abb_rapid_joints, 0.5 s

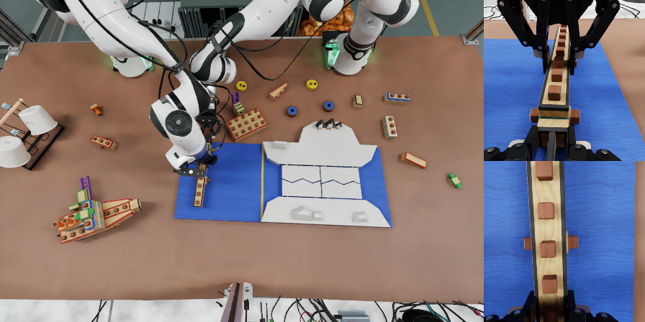R joints 30 34 6 -102 -3 136 42, 532 -141 60, -1 0 -100, -7 -100 0, 32. L joints -69 56 -2 -83 87 124 -132, 426 -134 41, 88 -4 -47, -4 -100 0, 31. Camera 826 30 936, -33 -2 -94, 0 100 -2
T_ROB_R: MoveAbsJ [30.1,34.3,6.0,-101.8,-2.6,135.8,41.7], vmax, fine, tool0;
T_ROB_R: g_MoveTo 31.8;
T_ROB_L: MoveAbsJ [-68.7,55.9,-2.4,-83.0,87.2,124.0,-132.2], vmax, fine, tool0;
T_ROB_L: g_MoveTo 30.8;

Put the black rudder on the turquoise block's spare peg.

T_ROB_R: MoveAbsJ [30.4,34.8,5.6,-103.2,-2.5,137.3,42.9], vmax, fine, tool0;
T_ROB_R: g_MoveTo 0.0;
T_ROB_L: MoveAbsJ [-69.0,55.6,-2.5,-83.6,87.1,123.5,-132.5], vmax, fine, tool0;
T_ROB_L: g_MoveTo 44.7;
